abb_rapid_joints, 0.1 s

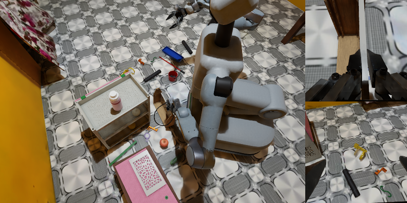R joints -134 51 111 123 52 -32 -51, 302 -449 534, 77 31 -57, 39 -92 2, 101. L joints 62 -36 42 -114 -27 16 -14, 213 15 148, 39 -59 -70, -84 -55 0, 9. Camera 208 707 1366, 9 -49 -87, -98 -18 0
T_ROB_R: MoveAbsJ [-133.9,51.3,110.7,123.1,52.4,-32.2,-50.7], vmax, fine, tool0;
T_ROB_R: g_MoveTo 101.4;
T_ROB_L: MoveAbsJ [62.3,-35.6,42.0,-114.1,-27.1,15.7,-14.4], vmax, fine, tool0;
T_ROB_L: g_MoveTo 9.0;

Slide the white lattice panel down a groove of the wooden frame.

T_ROB_L: MoveAbsJ [62.3,-35.6,42.3,-114.0,-26.2,15.3,-14.4], vmax, fine, tool0;
T_ROB_L: g_MoveTo 22.5;
